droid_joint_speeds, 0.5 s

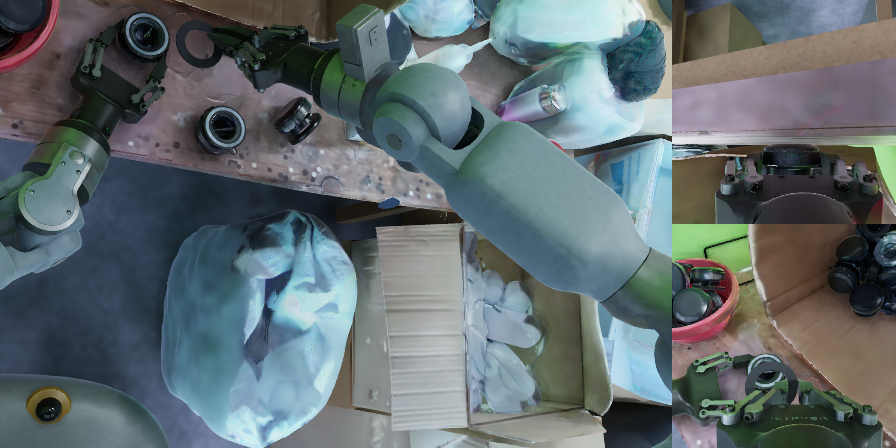R joints 30 56 -86 83 92 -23 -1, 625 -26 112, 41 48 -77, 76 -66 -1, 11. L joints 18 -59 58 -76 121 19 31, 635 36 15, 91 -34 -24, 35 94 0, 60. Camera 255 240 858, 19 -51 -84, 8 -84 53

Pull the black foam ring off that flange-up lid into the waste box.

[0.01, -0.37, -0.05, 0.34, 0.01, 0.07, 0.20, 1.00, -0.06, 0.24, -0.02, -0.42, -0.10, -0.21, 0.06, 0.20]
